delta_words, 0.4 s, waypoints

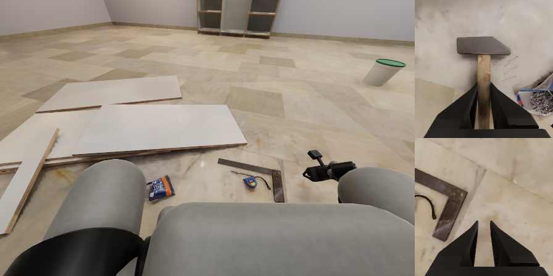R 534 631 350, -7 91 41, 99 0 16, 23. L -410 720 318, 1 95 30, 100 -1 0, 22. Base. Camera 738, 1 72 69, 100 -2 0

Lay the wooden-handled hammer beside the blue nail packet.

R right 0 tipaway 0 open 1 L right 1 up 1 away 3 tipaway 0 open 21 B500500500
